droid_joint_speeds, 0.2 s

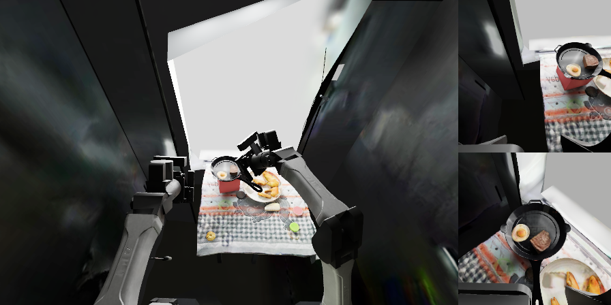R joints 23 119 118 -46 -16 -20, 473 -12 203, 49 50 -71, 75 -66 4, 74. L joints -1 72 72 -41 1 1, 336 244 247, 75 -2 -66, -4 -100 -1, 74. Camera -47 64 853, 70 1 -72, 2 -100 0

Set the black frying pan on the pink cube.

[-0.01, 0.04, 0.07, -0.06, -0.01, -0.02, 0.00, 0.00, 0.00, 0.00, 0.00, 0.00, 0.00, 0.00]
